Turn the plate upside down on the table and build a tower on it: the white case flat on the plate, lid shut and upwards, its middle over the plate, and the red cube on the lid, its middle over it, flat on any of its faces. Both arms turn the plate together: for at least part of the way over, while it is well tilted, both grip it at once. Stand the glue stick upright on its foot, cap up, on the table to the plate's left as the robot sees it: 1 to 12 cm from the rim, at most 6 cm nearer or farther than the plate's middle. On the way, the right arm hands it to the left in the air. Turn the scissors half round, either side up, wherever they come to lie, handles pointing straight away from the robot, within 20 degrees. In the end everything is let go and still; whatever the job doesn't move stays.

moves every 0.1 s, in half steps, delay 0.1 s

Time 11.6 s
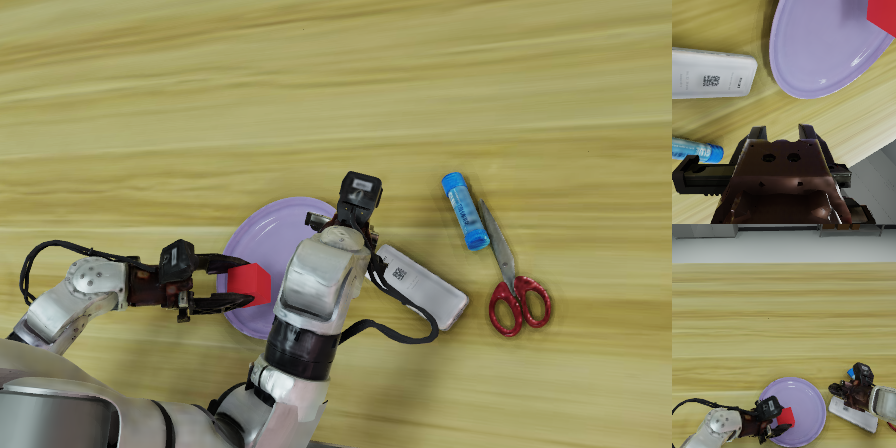C554 R430668345478576561416453528026e423633282 L395670337580558515480501598037e332635295

R485516470482496518500 L452486555500476500490
R483514474482496520500 L449492557500476500490
R485516474482496520500 L449496559500476498490
R483520474481496522500e520492498 L447500562500476500490
R485520474482498520500e523490497 L442502564500476500490
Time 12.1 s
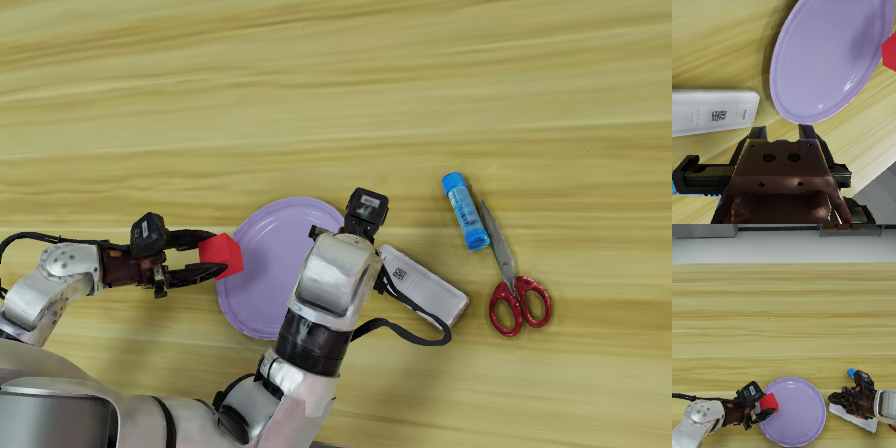C554 R427671339467580550421447532026e425632283 L386668347576559528464500593037e330634295

R481520476483496522500 L442502564500474498490
R478522477483496522500 L440504566500474498490
R482522478484496520500 L442502566500474498490
R482522482484496518500 L440502568500474500490
R484522484486498517500 L438502565500472500490
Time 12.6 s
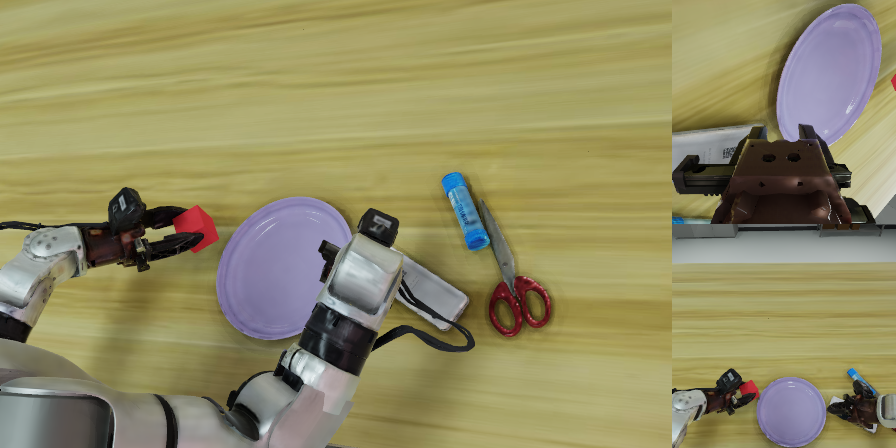C554 R424676334454580538429441538026e430630283 L373669361569559542447501585037e329633300

R485522486486498515500 L438502563500474500490
R483526492491498511500 L440510564500472498490
R484528496493500507500e511490505 L443516562502472498490
R486526500496500504500e510492503 L448520554502474500490
R490514503 L466512534500484500490
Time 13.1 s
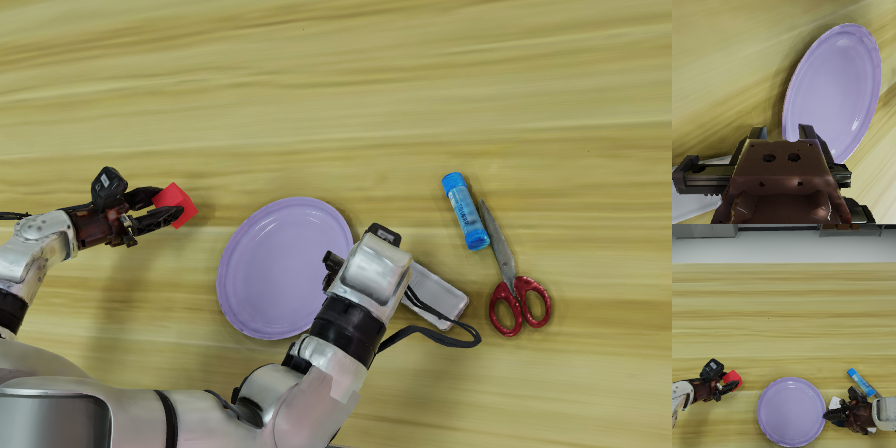C554 R421681332448579532432439541026e432628285 L363671373561559553434501575037e329632305

R490512503 L475516525500488498490
R493512505 L480520520502488498490
R493512505 L481522522502486498490
R493512505 L486518519502488498490
R494510503 L488514517502490498490
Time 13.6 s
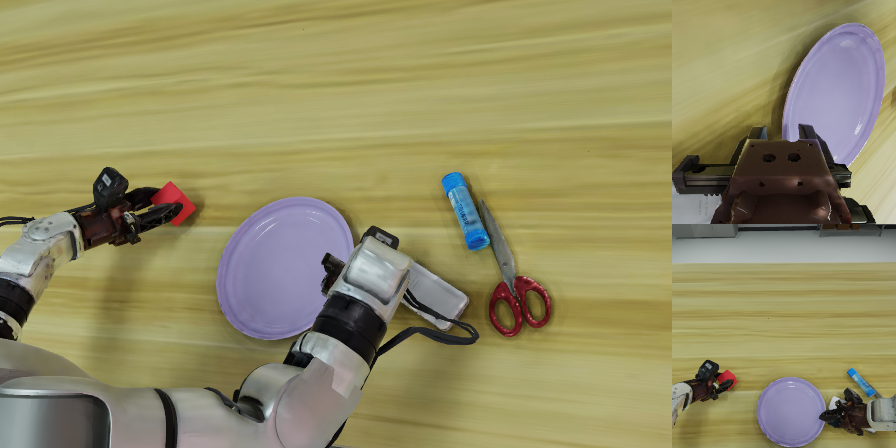C554 R419684333448579532433439541026e432628285 L358677377555560559427501568037e331631309

R494508503 L488512513502492500490
R496508502 L490508513502492500490
R496506502 L490508515502494498490
R496508502 L490508515502494498490
R496508500 L493506511
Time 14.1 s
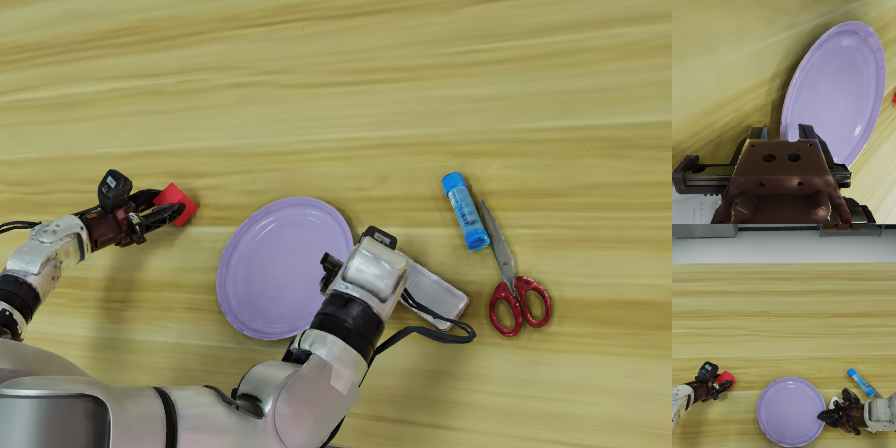C554 R418684334447578533433438541026e432628286 L357680379553559561424501565037e332630311

R496508500e508494503 L491504507
R498508498e508494501 L494502503
R498508496 L494502503
R498508496 L494502503
R499508494 L494502503
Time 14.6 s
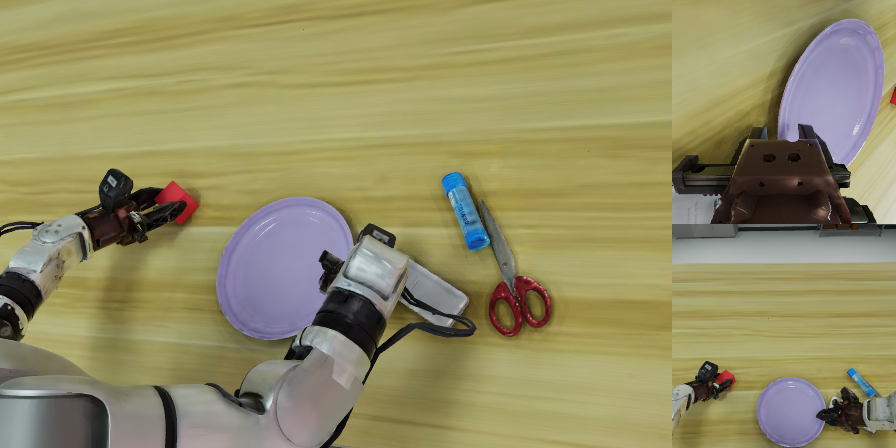C554 R418684334447578533433437540026e433627286 L357680380553558562424500565037e332629313

R501508492 L494502501
R501508492 L494502501
R501508492 L496500500
R501508492
R501508492
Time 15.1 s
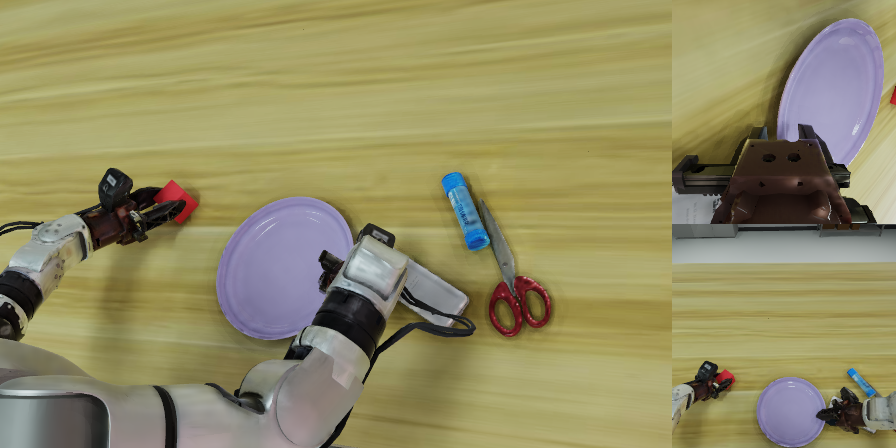C554 R418684335447578533433437540026e433627286 L356680380552558562423501564037e332629313

R501508492
R501508492
R501508492
R501502494496502500474 L500502500500500500528
R498498496496502500474 L500502500500500500528
R496492500498502502487 L496474496498510500524
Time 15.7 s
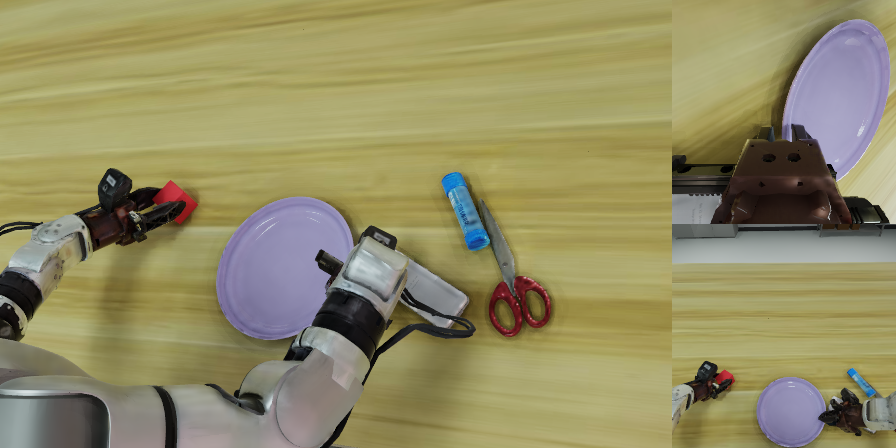C554 R418685334448579532433438541009e433627286 L356681380551559562423501563049e332629312

R500498500498500500495 L498442496500522498506
R500482502506498497495 L505418494500530498500
R500466502513494495495 L517414492500534496500
R499436510527490489495 L521416488499534494500
R498416516536488486496 L524420487499534494500
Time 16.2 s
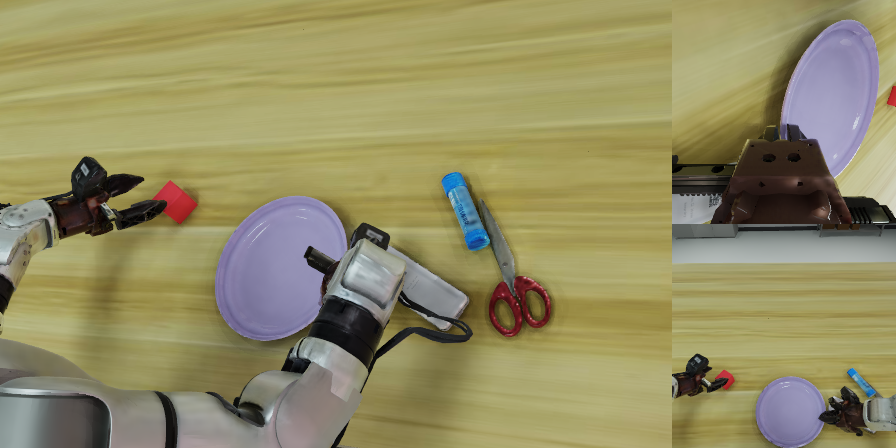C554 R417681334448578535431438537004e432628283 L354670378560561552433502574064e326628311

R497418524542486485497e515496457 L528420485499532494500
R490420535548484487497e522488466 L532418485498532496500
R488440537546484487497 L532418485498532496500
R480448538546484489497 L532420484498534496500
R488454539546484487497 L530422483498534496500
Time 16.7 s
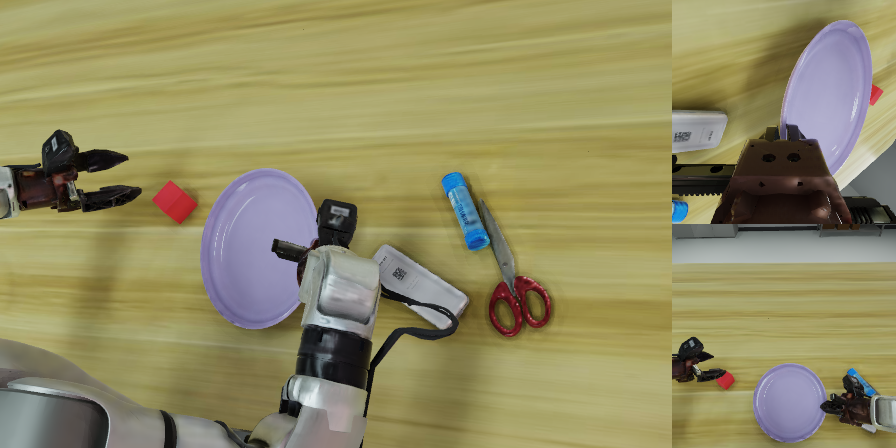C554 R417668338454573551420441512004e434628275 L358654375571561535452505588064e321624315

R494456536546484485497 L530422483498532496500
R492456535546484485497 L528422483496532496500
R494456536546484483497 L528422481496532496500
R494456536544484483497 L530434481496532496500
R494458536544486483497 L534446482496532496500
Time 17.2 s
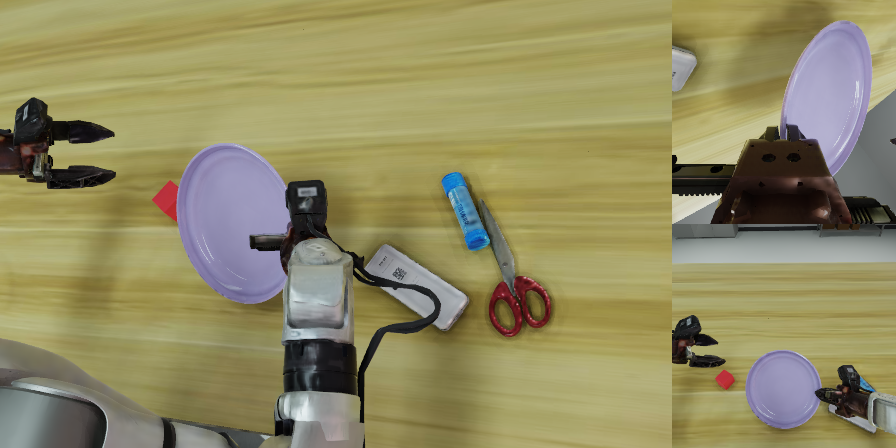C554 R416660345454560566414451485004e436627272 L363638372578561516474508596064e320617321

R494458534544486483497 L540470486496530496500e507466529
R494458534546484483497 L543490491498528496500e511470527
R494456534546484483497 L551514492498524496500
R494458532544484483497 L557526494498520496500
R500470522529490489497 L540518499500512496500
